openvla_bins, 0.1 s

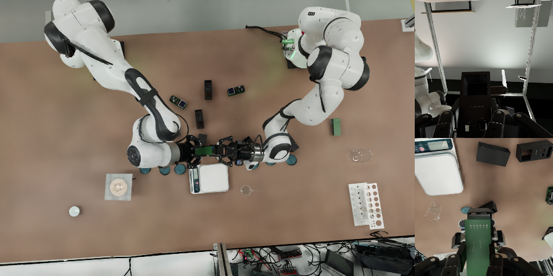R -17 54 1211, 63 -1 77, -5 -100 2, 35. L 22 56 1262, -96 -5 -28, -2 99 -11, 41. Camera 1525, 0 -11 -99

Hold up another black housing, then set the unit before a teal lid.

128 128 128 128 128 128 0 128 128 128 128 128 128 4
